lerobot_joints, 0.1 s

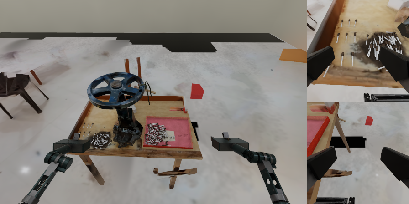R joints -100 78 98 -101 20 45 -8, 596 -401 67, 74 2 -67, 1 -100 -1, 80. L joints -78 -88 102 -102 15 46 -17, 589 420 60, 72 1 -69, 0 -100 -3, 80. Torso joints 140. Base. Camera 103 0 825, 73 0 -68, 0 -100 0
{"right_j1.pos": -100.5, "right_j2.pos": 77.9, "right_j3.pos": 98.1, "right_j4.pos": -101.1, "right_j5.pos": 20.3, "right_j6.pos": 44.7, "right_j7.pos": -8.4, "right_grip.pos": 100, "left_j1.pos": -78.5, "left_j2.pos": -88.2, "left_j3.pos": 102.3, "left_j4.pos": -102.0, "left_j5.pos": 14.5, "left_j6.pos": 45.6, "left_j7.pos": -17.2, "left_grip.pos": 100, "t1.pos": 140.0, "forward.pos": 0.0, "left.pos": 0.0, "turn_left.pos": 0.0}

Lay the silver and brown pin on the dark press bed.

{"right_j1.pos": -100.5, "right_j2.pos": 77.9, "right_j3.pos": 98.1, "right_j4.pos": -101.1, "right_j5.pos": 20.3, "right_j6.pos": 44.7, "right_j7.pos": -8.4, "right_grip.pos": 100, "left_j1.pos": -78.4, "left_j2.pos": -88.2, "left_j3.pos": 102.3, "left_j4.pos": -102.0, "left_j5.pos": 14.5, "left_j6.pos": 45.6, "left_j7.pos": -17.2, "left_grip.pos": 100, "t1.pos": 140.0, "forward.pos": 8.2, "left.pos": -5.6, "turn_left.pos": 0.0}
